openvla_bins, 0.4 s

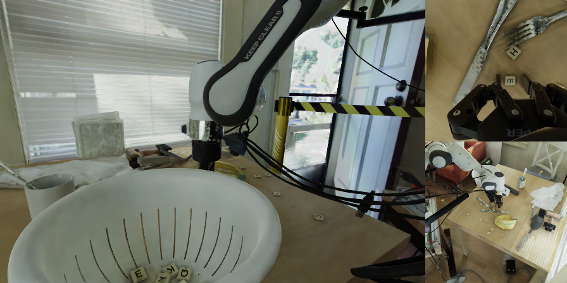R -18 155 553, -2 97 22, -16 22 -96, 44. Camera 291, 2 -97 -23

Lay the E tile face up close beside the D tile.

128 128 129 130 128 127 0
